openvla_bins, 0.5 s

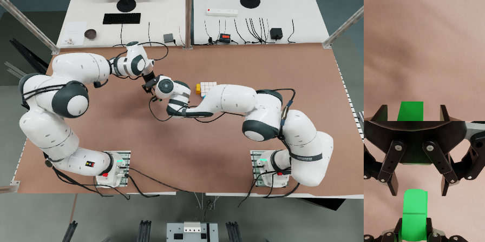R -151 -170 1028, -23 -3 97, 81 -55 17, 31. L -179 -209 1058, 22 55 81, 81 -56 16, 68. Camera 1054, -2 -31 -95

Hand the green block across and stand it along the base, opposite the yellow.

128 127 128 128 128 128 0 129 129 128 128 128 127 255
